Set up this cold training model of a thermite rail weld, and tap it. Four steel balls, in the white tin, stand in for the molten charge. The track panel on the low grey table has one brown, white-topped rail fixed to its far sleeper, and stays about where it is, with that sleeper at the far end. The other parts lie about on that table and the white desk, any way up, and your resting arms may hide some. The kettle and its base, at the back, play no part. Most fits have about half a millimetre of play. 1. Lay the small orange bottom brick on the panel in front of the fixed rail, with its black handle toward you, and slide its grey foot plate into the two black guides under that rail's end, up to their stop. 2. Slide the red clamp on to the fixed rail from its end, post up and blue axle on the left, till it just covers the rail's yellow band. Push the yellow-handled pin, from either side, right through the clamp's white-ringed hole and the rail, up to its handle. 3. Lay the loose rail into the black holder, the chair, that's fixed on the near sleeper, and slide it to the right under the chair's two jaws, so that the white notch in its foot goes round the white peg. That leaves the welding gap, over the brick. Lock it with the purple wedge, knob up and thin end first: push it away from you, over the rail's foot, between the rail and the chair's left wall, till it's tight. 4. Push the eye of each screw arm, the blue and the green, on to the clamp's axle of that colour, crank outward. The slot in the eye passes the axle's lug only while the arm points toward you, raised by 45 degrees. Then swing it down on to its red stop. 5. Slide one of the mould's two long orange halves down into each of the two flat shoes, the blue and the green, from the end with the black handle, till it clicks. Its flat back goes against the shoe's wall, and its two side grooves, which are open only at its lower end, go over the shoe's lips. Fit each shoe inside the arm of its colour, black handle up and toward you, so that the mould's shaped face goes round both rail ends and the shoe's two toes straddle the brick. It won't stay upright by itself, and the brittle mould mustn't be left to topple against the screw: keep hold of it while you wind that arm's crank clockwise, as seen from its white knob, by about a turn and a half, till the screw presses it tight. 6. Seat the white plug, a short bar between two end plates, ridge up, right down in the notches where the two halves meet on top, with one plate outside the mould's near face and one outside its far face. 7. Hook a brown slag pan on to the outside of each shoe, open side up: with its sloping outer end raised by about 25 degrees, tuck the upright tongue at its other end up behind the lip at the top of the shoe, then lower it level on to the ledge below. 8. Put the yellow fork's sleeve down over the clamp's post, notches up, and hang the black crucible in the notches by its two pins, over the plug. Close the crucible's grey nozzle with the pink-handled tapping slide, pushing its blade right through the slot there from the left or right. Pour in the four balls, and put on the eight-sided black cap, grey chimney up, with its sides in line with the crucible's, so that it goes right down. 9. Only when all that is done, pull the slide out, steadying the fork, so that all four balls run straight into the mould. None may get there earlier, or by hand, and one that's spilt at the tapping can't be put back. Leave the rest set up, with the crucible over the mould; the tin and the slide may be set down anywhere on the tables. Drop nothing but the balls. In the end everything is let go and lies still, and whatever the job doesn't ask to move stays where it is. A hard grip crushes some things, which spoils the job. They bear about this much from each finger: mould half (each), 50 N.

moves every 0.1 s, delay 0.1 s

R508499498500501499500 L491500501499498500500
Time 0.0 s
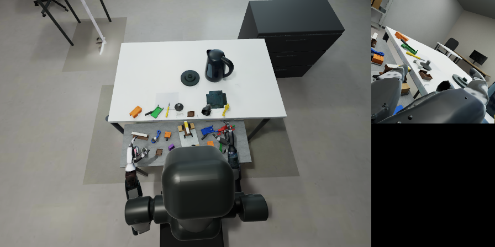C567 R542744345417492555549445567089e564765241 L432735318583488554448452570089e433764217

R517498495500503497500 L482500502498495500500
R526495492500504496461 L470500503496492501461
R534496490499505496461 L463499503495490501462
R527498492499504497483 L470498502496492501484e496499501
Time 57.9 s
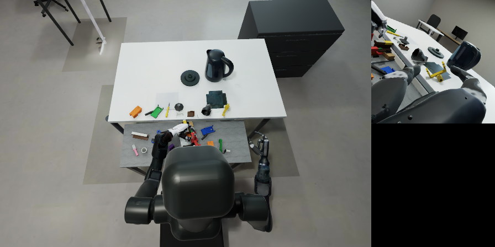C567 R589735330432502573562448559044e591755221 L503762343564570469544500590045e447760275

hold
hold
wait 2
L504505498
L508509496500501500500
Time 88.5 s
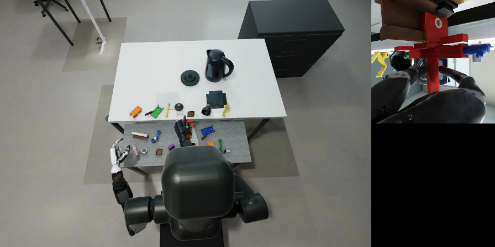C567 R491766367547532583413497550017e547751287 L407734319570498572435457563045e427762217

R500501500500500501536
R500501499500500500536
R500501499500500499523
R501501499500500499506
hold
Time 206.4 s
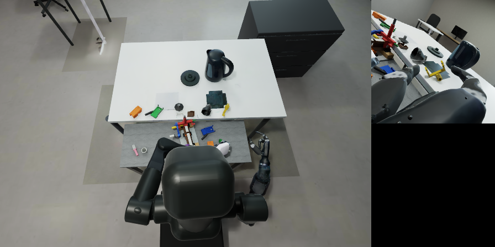C567 R590735330432502574562448558046e576762228 L550778327490571570597522491037e465725310

L503508494
L503503496
L503500497
L503500497
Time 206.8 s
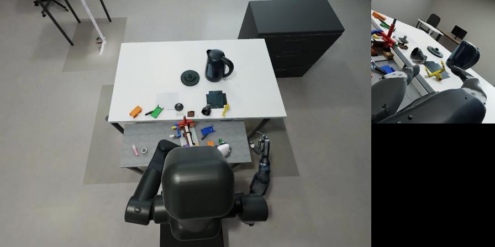C567 R590735330432502574562448558046e576762228 L551781327490569571597524491037e465728308

L503500498
L503500498
L502500498
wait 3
L505505502
L510510506499501501500
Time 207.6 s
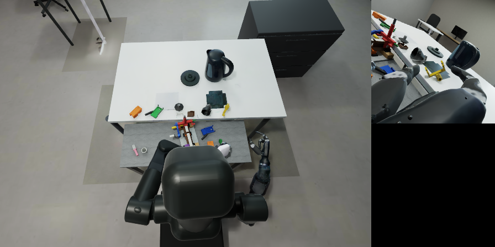C567 R590735330432502574562448558046e576762228 L551781326491569571597524490037e466728308

L512513509
L510512512
L505512513
L501512513501499500500
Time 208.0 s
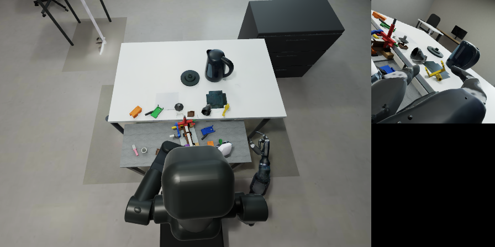C567 R590735330432502574562448558046e576762228 L556785330491569571596524488037e470729307

L498510511
L498509508
L499505504
L499502502
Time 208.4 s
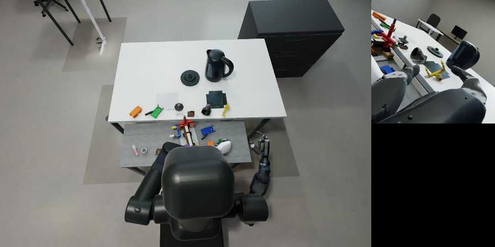C567 R590735330432502574562448558046e576762228 L556788334491570571597523490037e471730306

L499501500500500501466
L500501500500500500466
L499501500500500500492
hold
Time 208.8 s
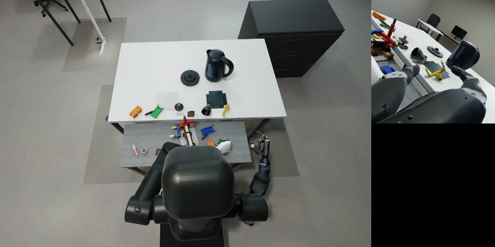C567 R590735330432502574562448558046e576762228 L556789334491570571597524490010e471730305

L499500500
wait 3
L498496502e497502500
L498492503e496500501
L499487502
L499483503
